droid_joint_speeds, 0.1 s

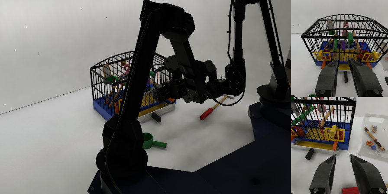R joints 45 23 76 33 -71 4, 270 -162 93, 88 18 -43, 21 -98 0, 33. L joints -74 23 36 89 68 -147, 280 -5 158, 94 6 -34, 7 -100 1, 22. Camera -485 553 668, 72 -48 -50, -56 -83 0

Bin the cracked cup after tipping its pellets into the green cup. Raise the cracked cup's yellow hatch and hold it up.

[0.00, 0.00, 0.00, 0.00, 0.00, 0.00, 0.51, 0.06, -0.03, -0.20, -0.37, -0.19, 0.28, 0.70]
